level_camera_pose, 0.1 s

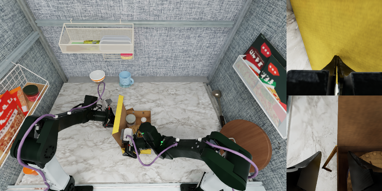R -85 723 259, -90 42 3, 3 0 100, 50. L -120 702 388, 87 46 16, 47 -88 0, 0. Camera 806, 1 76 65, 100 -1 0
R479681315410542503503500600050 L470675347587546516547412500000

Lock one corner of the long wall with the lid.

R479682314410543503503500600050
